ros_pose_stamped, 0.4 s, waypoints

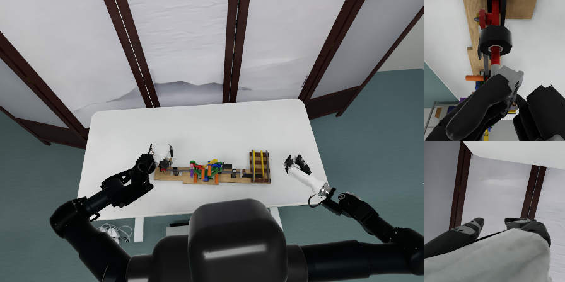R 391 -347 219, 94 -18 -29, 13 97 -18, 26, tips -18 139 186, -14 181 189, -25 143 149, -46 148 144, -68 151 138. L 443 159 139, -5 -53 -85, 100 -9 0, 23, tips 44 120 189, 45 183 194, 49 130 149, 69 135 140, 89 138 130. Camera -7 12 1143, 47 -3 -88, -7 -100 0
right_pose: {position: {x: 0.3914, y: -0.3474, z: 0.2186}, orientation: {x: -0.001, y: 0.804, z: -0.114, w: 0.584}}
right_gripper: {position: 0.0265}
right_thumb: {thumb_x: -0.0181, thumb_y: 0.1392, thumb_z: 0.1857}
right_index: {index_x: -0.0135, index_y: 0.1808, index_z: 0.1887}
right_middle: {middle_x: -0.0250, middle_y: 0.1427, middle_z: 0.1494}
right_ring: {ring_x: -0.0464, ring_y: 0.1476, ring_z: 0.1436}
right_little: {little_x: -0.0677, little_y: 0.1508, little_z: 0.1382}
left_pose: {position: {x: 0.4434, y: 0.1586, z: 0.1395}, orientation: {x: 0.711, y: 0.647, z: -0.205, w: 0.186}}
left_gripper: {position: 0.0229}
left_thumb: {thumb_x: 0.0444, thumb_y: 0.1199, thumb_z: 0.1891}
left_index: {index_x: 0.0449, index_y: 0.1829, index_z: 0.1943}
left_middle: {middle_x: 0.0494, middle_y: 0.1304, middle_z: 0.1485}
left_ring: {ring_x: 0.0694, ring_y: 0.1345, ring_z: 0.1403}
left_little: {little_x: 0.0894, little_y: 0.1380, little_z: 0.1295}

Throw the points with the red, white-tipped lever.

right_pose: {position: {x: 0.3914, y: -0.3475, z: 0.2186}, orientation: {x: -0.001, y: 0.804, z: -0.114, w: 0.584}}
right_gripper: {position: 0.0275}
right_thumb: {thumb_x: -0.0181, thumb_y: 0.1393, thumb_z: 0.1856}
right_index: {index_x: -0.0136, index_y: 0.1803, index_z: 0.1887}
right_middle: {middle_x: -0.0250, middle_y: 0.1427, middle_z: 0.1493}
left_pose: {position: {x: 0.4449, y: 0.1663, z: 0.1681}, orientation: {x: 0.710, y: 0.647, z: -0.205, w: 0.187}}
left_gripper: {position: 0.0292}
left_thumb: {thumb_x: 0.0444, thumb_y: 0.1201, thumb_z: 0.1891}
left_index: {index_x: 0.0450, index_y: 0.1825, index_z: 0.1944}
